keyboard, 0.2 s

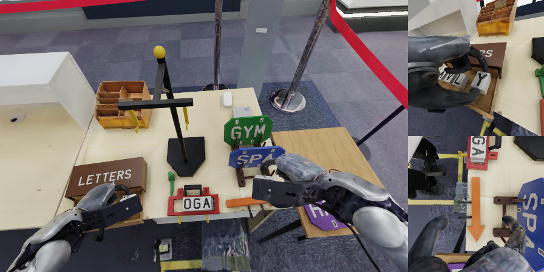R 155 468 174, -32 95 -1, -10 -2 99, 76, tips 72 60 133, 64 161 132, 38 110 68, 21 117 74, -1 120 70. L -258 572 154, 38 92 5, 19 -2 -98, 34, tips 54 -106 132, 45 -158 139, 17 -115 74, -1 -124 83, -22 -128 77. Camera 638, -3 82 58, 100 3 0

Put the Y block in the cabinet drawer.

R> z2 L> a9 x34
